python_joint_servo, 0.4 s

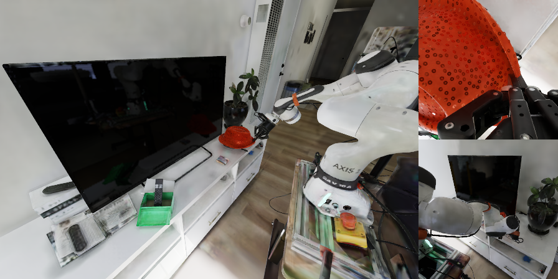R joints -115 66 52 -119 -24 147 -163, 375 -384 97, 44 40 -80, -81 -20 -55, 3. Camera 199 598 678, 41 -74 -53, -86 -50 3
arm.servo_j([-2.007, 1.145, 0.916, -2.074, -0.417, 2.560, -2.839])
arm.gripper.move(0.003)

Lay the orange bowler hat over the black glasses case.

arm.servo_j([-1.977, 1.305, 0.890, -1.970, -0.537, 2.568, -2.802])
arm.gripper.move(0.000)
